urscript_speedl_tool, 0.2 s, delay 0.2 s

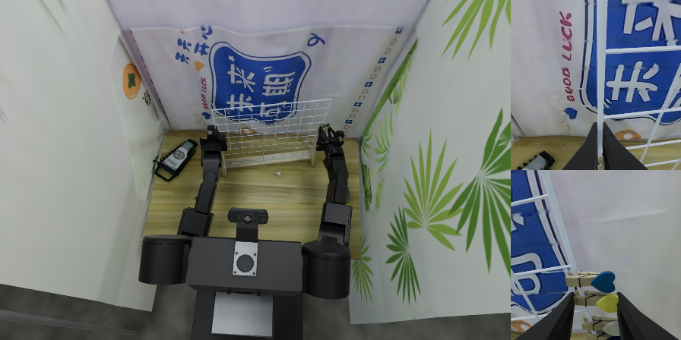R 307 1062 763, -15 -5 99, 97 19 16, 37. L -154 1001 717, 0 15 99, 100 0 0, 4. Camera 1365, 1 88 47, 100 -1 0

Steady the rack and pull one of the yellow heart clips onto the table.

speedl(in_tool([-0.008, 0.048, -0.015, 0.00, 0.02, 0.00]), a=5) # right
rq_move(185) # right
speedl(in_tool([0.000, 0.000, 0.000, 0.00, 0.00, 0.00]), a=5) # left
rq_move(255) # left
